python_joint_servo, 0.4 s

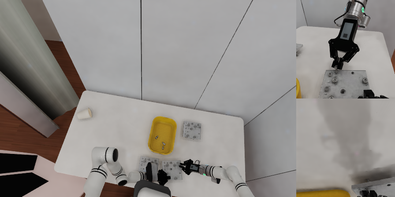R joints 15 77 46 64 132 -49 -109, 290 -187 54, 19 69 -69, -97 26 -1, 9. L joints -76 -112 32 -82 60 46 28, 212 -113 54, 15 -80 -58, -98 -18 -1, 0. Camera 47 24 1359, 46 3 -89, 11 -99 2
right.servo_j([0.269, 1.344, 0.797, 1.123, 2.308, -0.857, -1.909])
right.gripper.move(0.009)
left.servo_j([-1.324, -1.957, 0.550, -1.423, 1.050, 0.810, 0.481])
left.gripper.move(0.000)

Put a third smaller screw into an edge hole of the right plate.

right.servo_j([0.263, 1.358, 0.799, 1.110, 2.305, -0.852, -1.928])
right.gripper.move(0.024)
left.servo_j([-1.325, -1.958, 0.553, -1.424, 1.048, 0.801, 0.478])
